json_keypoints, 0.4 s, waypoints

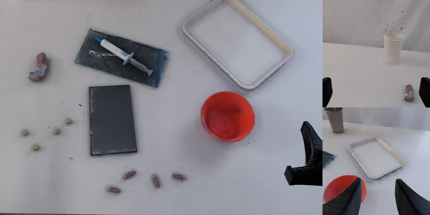R 194 -264 220, 92 14 -37, 16 -99 3, 37. L 181 332 211, 98 18 -12, 18 -98 2, 100. Camera 4 8 704, 41 -5 -91, 2 -100 6
{"right": {"points": [83.2, -280.3, 264.1, 189.0, -235.9, 219.2, 198.1, -291.6, 220.9]}, "left": {"points": [64.2, 310.1, 225.9, 192.3, 272.9, 212.2, 170.2, 390.6, 210.0]}}

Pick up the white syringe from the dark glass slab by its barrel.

{"right": {"points": [183.4, -231.4, 361.5, 266.3, -181.7, 286.8, 283.2, -224.0, 291.3]}}
